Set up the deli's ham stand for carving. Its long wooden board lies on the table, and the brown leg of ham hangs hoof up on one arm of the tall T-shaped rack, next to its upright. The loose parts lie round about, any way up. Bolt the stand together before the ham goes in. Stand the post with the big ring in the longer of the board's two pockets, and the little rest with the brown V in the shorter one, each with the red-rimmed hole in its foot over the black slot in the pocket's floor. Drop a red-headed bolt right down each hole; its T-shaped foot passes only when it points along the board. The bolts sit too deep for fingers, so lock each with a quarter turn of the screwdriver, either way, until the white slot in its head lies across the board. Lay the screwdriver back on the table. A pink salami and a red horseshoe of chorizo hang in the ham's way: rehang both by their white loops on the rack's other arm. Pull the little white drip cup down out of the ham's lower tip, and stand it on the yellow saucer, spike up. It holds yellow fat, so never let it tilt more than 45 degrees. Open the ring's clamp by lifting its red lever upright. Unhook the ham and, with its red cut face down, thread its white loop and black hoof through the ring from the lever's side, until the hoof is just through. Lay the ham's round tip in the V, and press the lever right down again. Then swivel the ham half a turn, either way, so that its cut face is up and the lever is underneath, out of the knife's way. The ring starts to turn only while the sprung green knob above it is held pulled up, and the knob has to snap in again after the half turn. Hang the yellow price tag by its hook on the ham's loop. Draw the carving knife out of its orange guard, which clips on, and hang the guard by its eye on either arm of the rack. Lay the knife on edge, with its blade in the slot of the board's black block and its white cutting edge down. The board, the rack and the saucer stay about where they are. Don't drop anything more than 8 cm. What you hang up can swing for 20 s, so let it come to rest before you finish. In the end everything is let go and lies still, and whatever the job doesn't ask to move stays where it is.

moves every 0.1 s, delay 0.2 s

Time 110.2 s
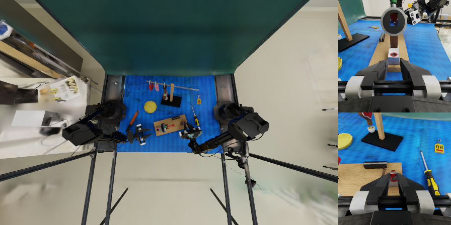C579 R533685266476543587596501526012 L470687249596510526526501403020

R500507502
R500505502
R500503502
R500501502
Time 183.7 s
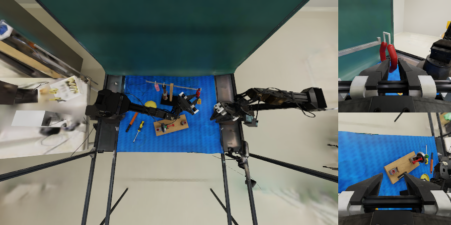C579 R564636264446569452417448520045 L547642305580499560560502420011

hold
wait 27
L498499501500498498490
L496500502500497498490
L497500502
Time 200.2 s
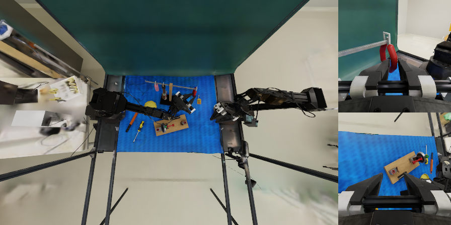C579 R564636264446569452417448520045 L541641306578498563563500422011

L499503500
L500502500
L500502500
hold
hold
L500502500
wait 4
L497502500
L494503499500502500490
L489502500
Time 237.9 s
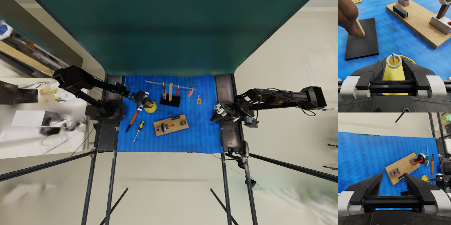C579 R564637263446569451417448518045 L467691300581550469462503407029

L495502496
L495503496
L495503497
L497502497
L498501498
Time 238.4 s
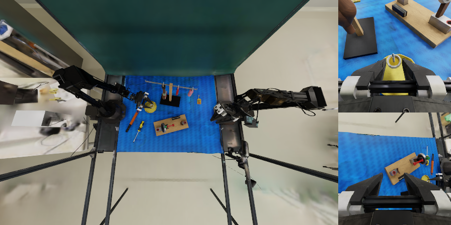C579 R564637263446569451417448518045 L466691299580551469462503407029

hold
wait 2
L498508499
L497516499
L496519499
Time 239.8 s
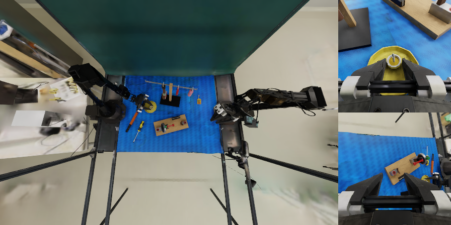C579 R564637263446569451417448518045 L464699298580551468462502408029

L499501501
L500501502499499500521
L500501502499499500521
L500500502499499500516
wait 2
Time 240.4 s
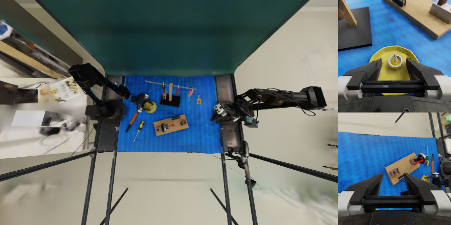C579 R564637263446569451417448518045 L464699298580551469463502407048

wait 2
L495495502
L489490504
L482483507
L477478509
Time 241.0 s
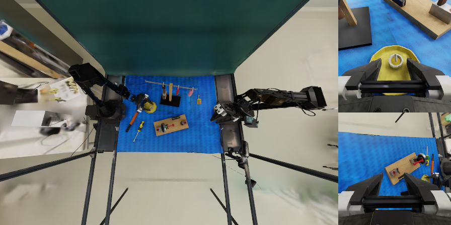C579 R564637263446569451417448518045 L463698299580551468462501407049

L479481507
L484486504
L490494499
L495498497
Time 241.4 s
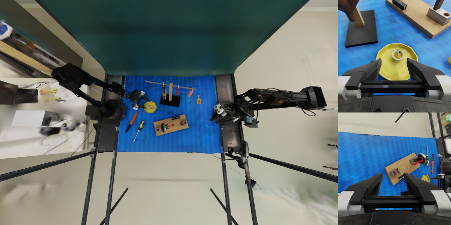C579 R564637263446569451417448518045 L457691302581550469463501407049

L498499497
L499499498
L499499498
hold
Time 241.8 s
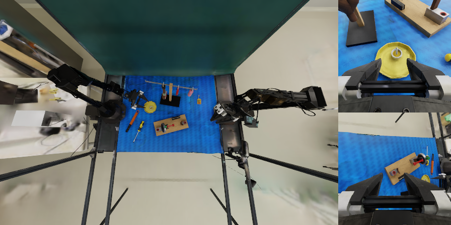C579 R564637263446569451417448518045 L456691302580551468462502407049

L499500498
hold
hold
hold
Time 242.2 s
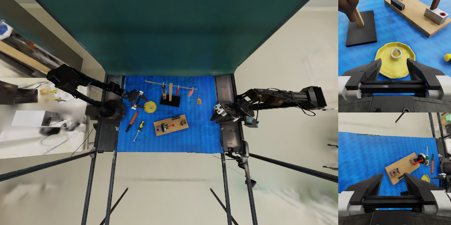C579 R564637263446569451417448518045 L455691302580551468463501407049

R490503504498507495489
R481506507496513491489
R466510510494522487493
R457512512494527485500
R451516510494529485500
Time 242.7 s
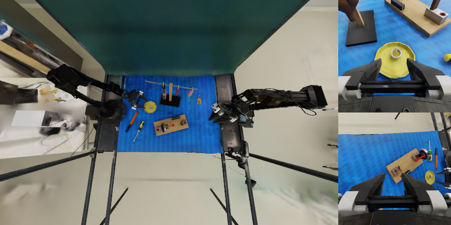C579 R559639265447573456415459534034 L455691302580551469463501407049

R448517509494530487500
R446520506494530490500
R444522503494530492500
R444524497493529494500
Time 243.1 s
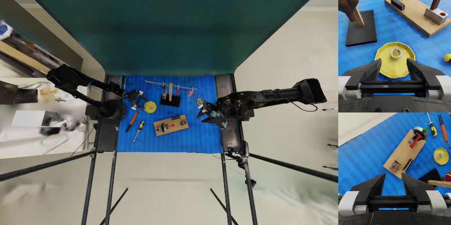C579 R543648268449580470429481568034 L455691302580551469463501407049

R444526493493528496500
R449526489493524498500
R453525485493522500500
R465516487495515502500
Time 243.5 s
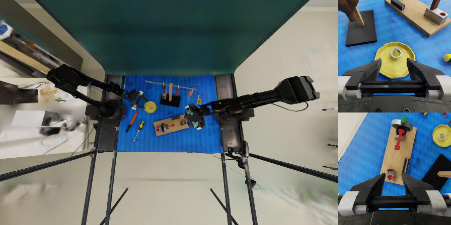C579 R525660265449584481459496591034 L455691302580551468463501407049

R475507490497508503500
R485497495500503504500
R491492498500501504500
R494489499500499504500
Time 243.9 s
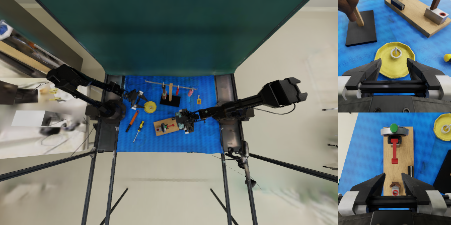C579 R516668261448584485474501596034 L455691302580551468463501407049

R494487500500499504500
R495488501501499504500
R495489501501499504500
R496490501501499504500
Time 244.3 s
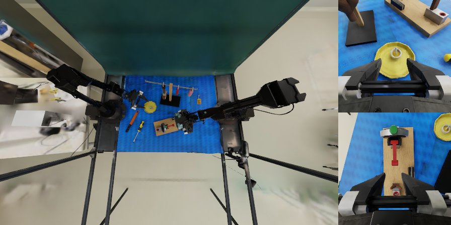C579 R516668261448584485474501596034 L455691302580551468463501407049

R497491500
R499493499
R500496500
R500498499
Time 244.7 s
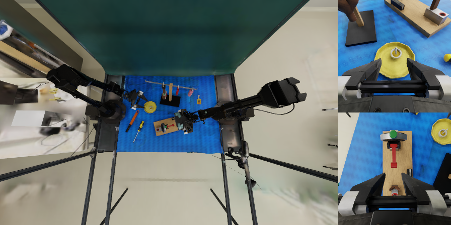C579 R515666261445582485473499596034 L455691302580551468463501407049

hold
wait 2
R495508499
R490512498500501501500
R489514498
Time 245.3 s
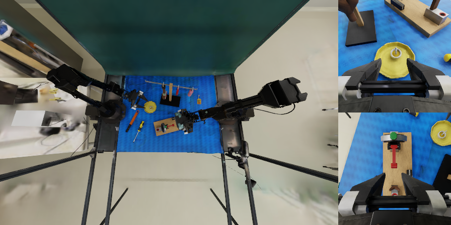C579 R514665261444582485473499596034 L455691302580551468463501407049

R491514498500500500494
R492513499500500499494
R493512499
R494511500
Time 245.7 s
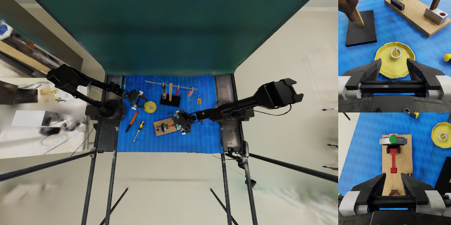C579 R511669260443581485473499596029 L455691302580551468463501407049

R494510500
R495510500
R496510500
R496509500
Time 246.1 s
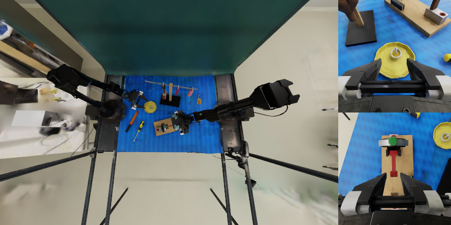C579 R509672260444581485473499596028 L455691302580551468463501407049

R497507501
R499505501
R500504501
R500504501
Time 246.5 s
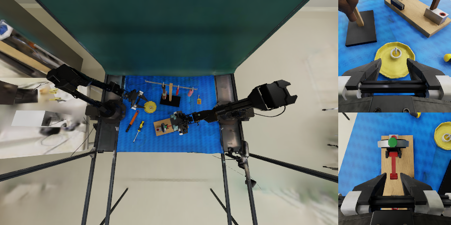C579 R508673259444581485473499596028 L455691302580551468463501407049

R500504501
R500504501
R500503501
R500502501
R500500501500500500477
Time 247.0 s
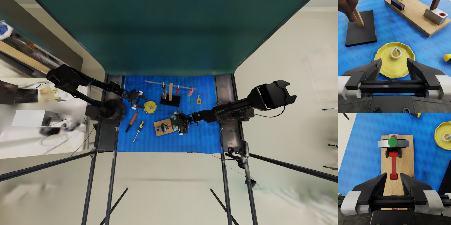C579 R508674259444581485473499596028 L455691302580551468463501407049

R500500501500500500477
R500500501500500500488
R500500501500501500491
R500501501500500500491
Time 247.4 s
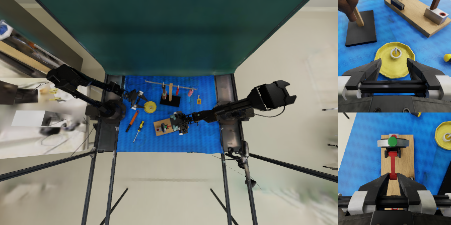C579 R508674259444582485473499596015 L455691302580551468463501407049

R500500501500500500491
hold
hold
hold
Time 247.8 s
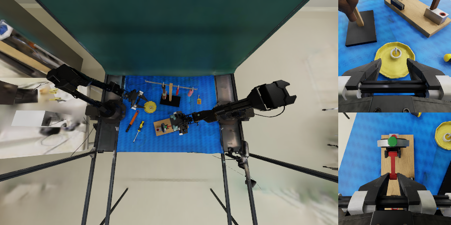C579 R508674259444582485473499596015 L455691302580551468463501407049

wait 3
R502494501
R504488501
R503482501
R502478500
R499477499
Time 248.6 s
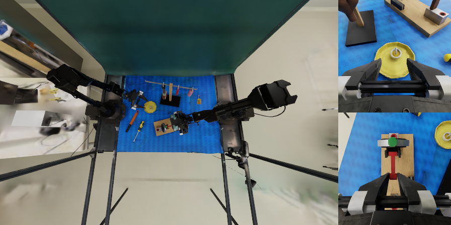C579 R509672260445582485473499596015 L455691302580551468463501407049

R496476499
R493477499
R491477498
R489478497
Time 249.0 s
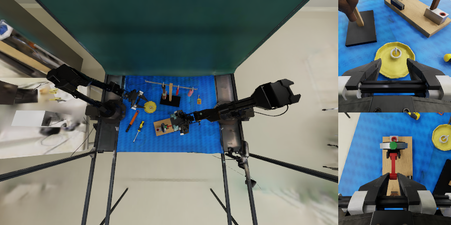C579 R509666259446583485472499596015 L455691302580551468463501407049

R487479496
R485482496
R484487496
R490493498
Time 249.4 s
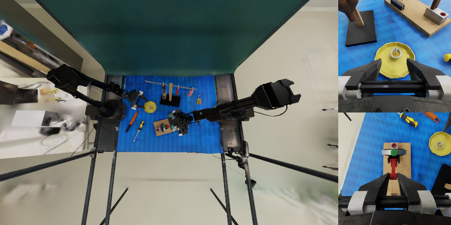C579 R505660258444582485472499596015 L455691302580551468463501407049

R494497499
R498500499
hold
hold
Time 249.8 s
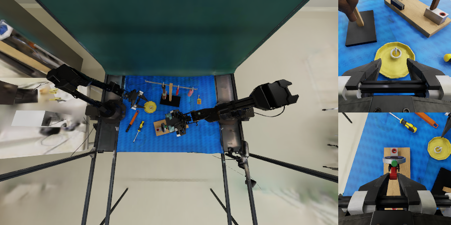C579 R503658258444582485472499596015 L455691302580551468463501407049

hold
R499500499499501500519
R499500500500501500519
R500500500500500500514
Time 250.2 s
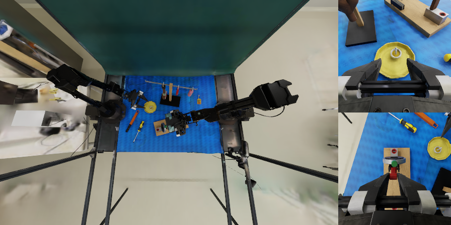C579 R502658258444582485473499596019 L455691302580551468463501407049

hold
hold
hold
hold
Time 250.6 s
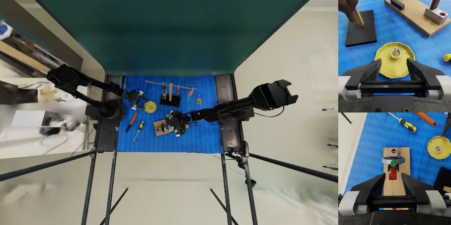C579 R502658258444582485474499596033 L455691302580551468463501407049

R506489502
R513480503
R516474504
R517476505
R512487504
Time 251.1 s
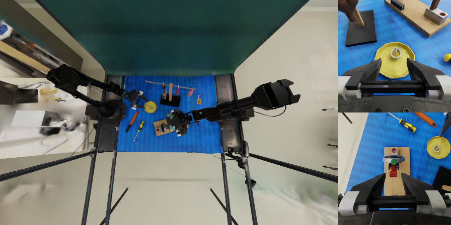C579 R505653258444581485473499596033 L455691302580551468463501407049

R507495503
R505501502
R504502501
R504502501
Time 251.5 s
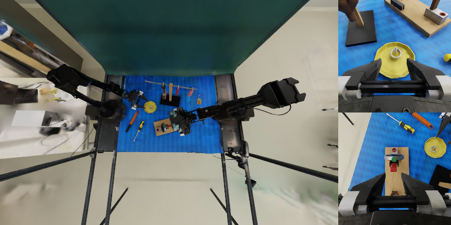C579 R507649259443581485473499596033 L455691302580551468463501407049

R503502502
R503503502
R503503501
R502502500
hold
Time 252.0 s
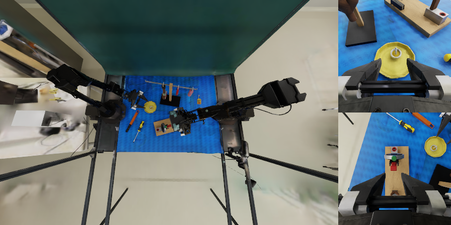C579 R508650259444581485473499596033 L455691302580551468463501407049

hold
hold
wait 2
R506496501 L501496507501499499485
R513493503 L502491512501498497485
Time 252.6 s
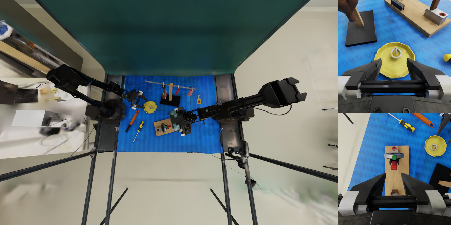C579 R508650259444581485473499596033 L455691302580551468463501407049

R530487507 L503479530504494494491
R544483510500500498500 L504468546506490492500
R557483513 L502458559510488492500
R564486514500500497500 L499455563513487493500
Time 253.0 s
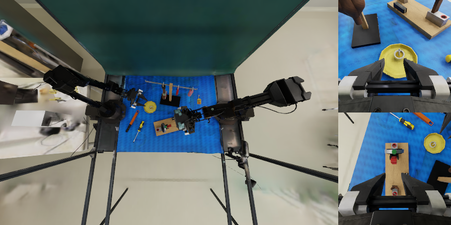C579 R517645261444581485473499596033 L456685308584547473467506406035

R568492514500499497500 L498451565516486497500
R569497515501499496500 L498449564519486500500
R569506515501499496500 L503444562521484502500
R569511515501499495500 L507441559521482503500
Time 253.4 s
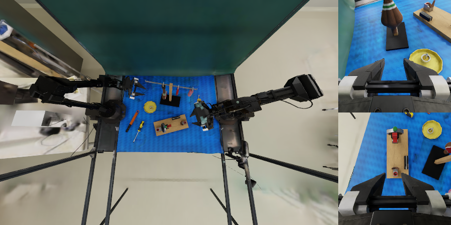C579 R540639267445582484472500596033 L455670328588546494482522404035

R560516512501499495500 L516435551519480500500
R551519510501499495500 L523432543518481497500
R534517506501499495500 L530427534516481493500
R521514503501499496500 L532425528513481490500
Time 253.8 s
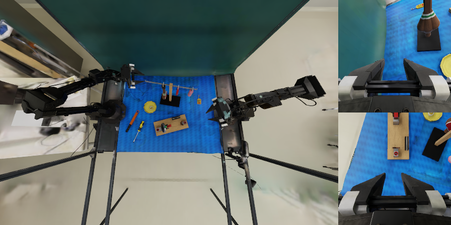C579 R563641272446583484472500596033 L459651345585547524502542409035

R509510500501499496500 L536423519509481486500
R503508499500499497500 L538423512507481483500
R500507498500499497500 L541424501502481480500
R499506499501500497500 L543425493498480477500
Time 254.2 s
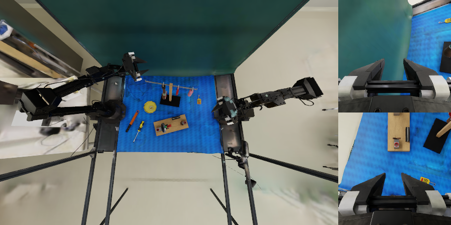C579 R568643273447583484471500596033 L470629352582533546526550417035

R498506499501500497500 L546437480492480476500
R498506499501500497500 L547446471488480475500
R498505498500500497500 L545463458485480477500
R499503499 L541477449484479480500
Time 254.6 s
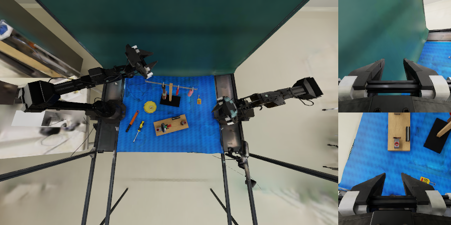C579 R568644273447584484471500596033 L487610345576517562556531423035

L533497443484480485500
L525508439485481489500
L515520441488481493500
L509526443490481495500
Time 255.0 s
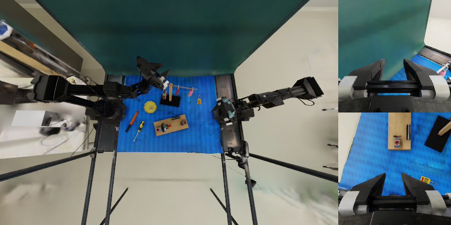C579 R568645273449585484471500596033 L500610324564520575575505434035

L501533447493481497500
L495538451495480498500
L486545468499478500500
L479551484502477501500
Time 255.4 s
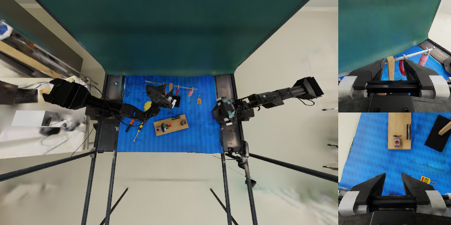C579 R568645273449585484471500596033 L501626304546529584588498453035

L477543509504480501500
L478533528504484501500
L483518530504489501500
L488507527503492500500
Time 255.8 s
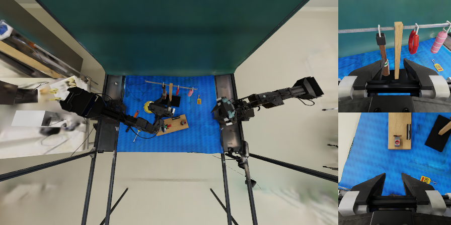C579 R568645273449585484471500596033 L494644302525529592596502473035

L493498515502495499500
L497495508502497498500
L499493505502498497500
L499493505502498498500
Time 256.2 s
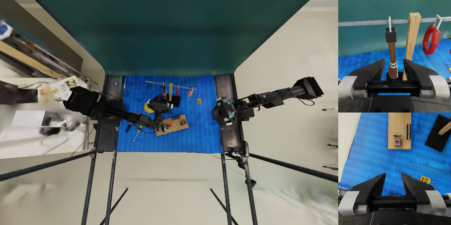C579 R568645273449585484471500596033 L491648308519528594598504479035

L499492505502498498500
L499492505502498498500
L500494504
L500495503
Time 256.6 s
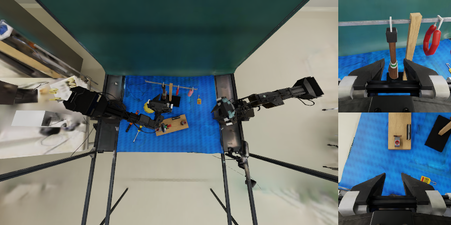C579 R568645273449585484471500596033 L491648308519527594598504480035

L501496501
L501497500
L501498500
L501498500
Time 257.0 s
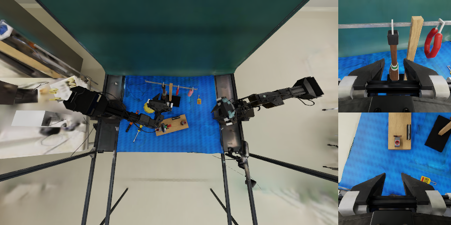C579 R568645273449585484471500596033 L491647309518526595598503481035

L501498500
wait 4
L501501509
L502503517
L502504517500499499500
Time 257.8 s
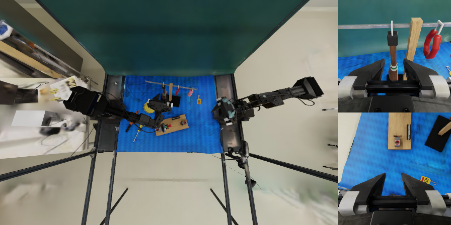C579 R568645273449585484471500596033 L491647310518526595598502480035

L500505516500499500494
L500506512500500500494
L500507511
L499507510
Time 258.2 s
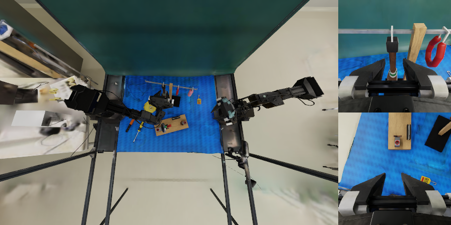C579 R568645273449585484471500596033 L492647315518526595598500482030

L499507509
L500507508
L499506505
L499506505
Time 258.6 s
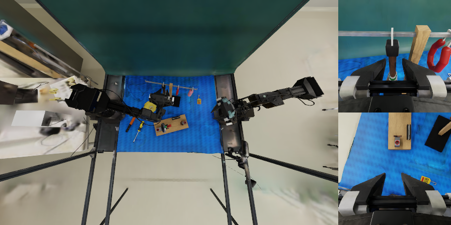C579 R568645273449585484471500596033 L493647319518526595598499482030

L499507505
L498507504
L498507502
L498506500
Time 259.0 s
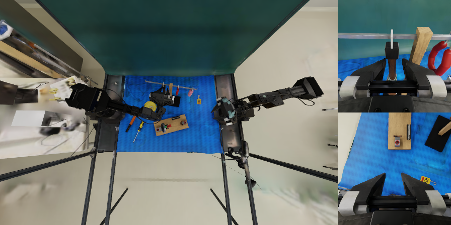C579 R568645273449585484471500596033 L493648321518526595598499482030

L498506500
L498506500
L498507500
L499505500
L499503500
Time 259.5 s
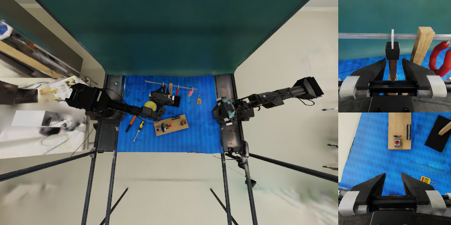C579 R568645273449585484471500596033 L493648321518526595598500482030

L500502499500500500476
L500501499500500500476
L500500500500500500488
L500501499500500500491
